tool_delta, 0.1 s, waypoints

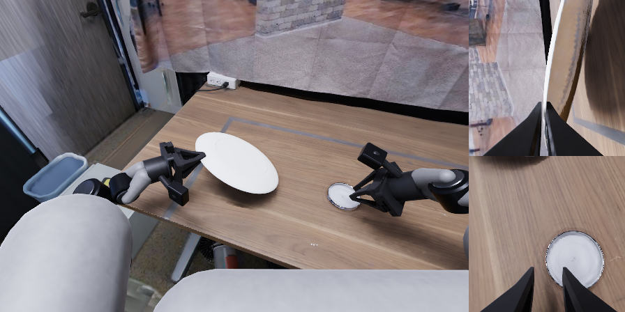R 290 456 319, -46 79 40, 59 -6 80, 25. L -85 418 405, 87 11 49, -9 99 -5, 4. Base. Camera 544, 0 72 70, 100 0 0

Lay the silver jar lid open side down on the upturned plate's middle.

R496501502500496502501 L500499500500500500496 B500500500
